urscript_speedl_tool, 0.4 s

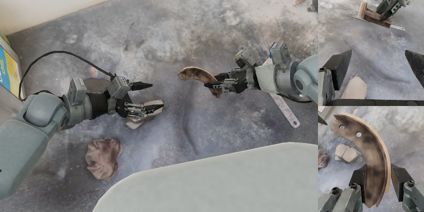R 142 1093 349, -76 64 15, 53 47 71, 31. L -9 1060 301, 87 41 26, 41 -33 -85, 72. Camera 1212, 0 97 25, 100 0 0

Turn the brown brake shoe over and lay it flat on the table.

speedl(in_tool([-0.022, 0.074, 0.030, -0.45, -0.37, -0.43]), a=5) # right
rq_move(255) # right
speedl(in_tool([-0.068, -0.029, 0.002, 0.16, -0.59, 0.27]), a=5) # left
rq_move(74) # left
